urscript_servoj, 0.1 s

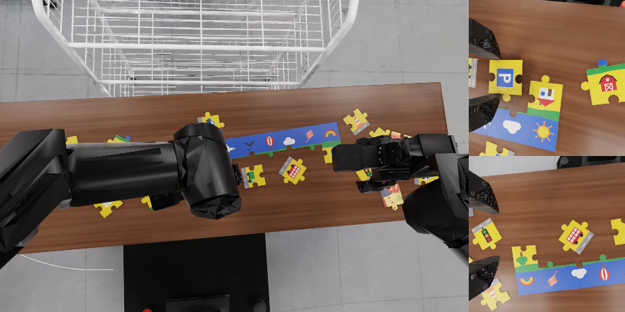R joints -14 -76 34 -121 13 40 79, 353 -391 139, -1 1 -100, 100 -4 -1, 61. L joints 95 179 69 -85 -78 -60 -16, 343 -81 72, 4 -11 -99, 98 22 1, 50. Camera 301 -30 929, 12 -10 -99, -7 -99 9
servoj([-0.2497, -1.3326, 0.5981, -2.1128, 0.2195, 0.6904, 1.3716]) # right
rq_move(97) # right
servoj([1.6567, 3.1216, 1.2003, -1.4824, -1.3561, -1.0503, -0.2857]) # left
rq_move(125) # left

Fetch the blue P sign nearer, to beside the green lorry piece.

rq_move(99) # right
servoj([1.7419, 3.1265, 1.2740, -1.4772, -1.5608, -1.1321, -0.1812]) # left
rq_move(153) # left
